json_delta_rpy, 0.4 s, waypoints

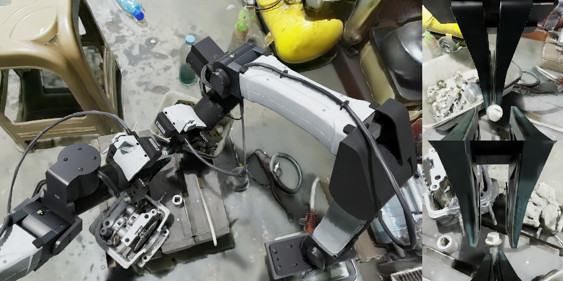R 260 -30 139, -34 70 -63, 90 43 -1, 4. L 247 -3 144, 39 -83 -40, -90 -43 1, 26. Camera 57 -2 716, 33 -18 -93, -21 -97 11

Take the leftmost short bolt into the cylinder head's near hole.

{"right": {"grip": 0.00}, "left": {"position": {"x": 0.3, "y": -0.2, "z": 5.1}, "rotation": {"roll": -0.3, "pitch": -0.3, "yaw": 0.0}, "grip": 0.27}}
